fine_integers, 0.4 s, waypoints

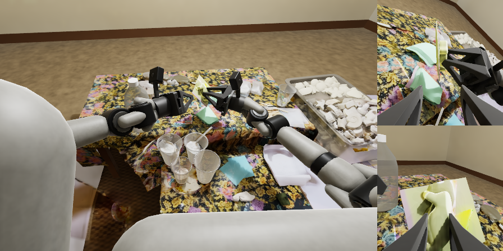R 601 -29 237, 49 87 4, 86 -50 14, 22. L 541 48 256, 68 -68 -26, -49 -69 53, 42. Base. Camera 64 57 631, 69 -3 -72, -3 -100 1
60119,-2940,23661,-15074,-10197,-17021,2249,54073,4760,25583,20093,-2022,12000,4249,0,0,0

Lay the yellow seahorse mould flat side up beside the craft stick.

60115,-2944,23652,-15054,-10195,-17012,1618,54377,4823,25609,20144,-2001,12007,4251,0,0,7
